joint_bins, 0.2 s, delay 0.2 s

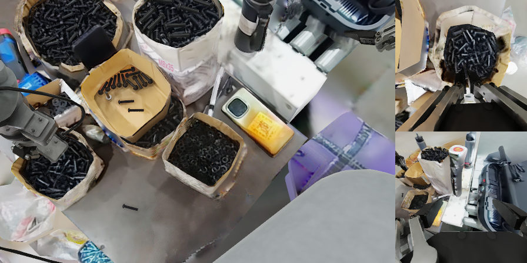R joints -130 53 109 121 50 -34 -55, 294 -450 279, 74 31 -59, 37 -93 -2, 100. L joints 132 66 -72 -89 -14 -15 53, 479 135 76, -1 1 -100, -40 92 1, 5. Camera 109 33 964, 24 -18 -95, -59 -81 0

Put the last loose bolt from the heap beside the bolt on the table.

128 128 128 128 128 128 128 255 117 121 127 99 126 146 128 0
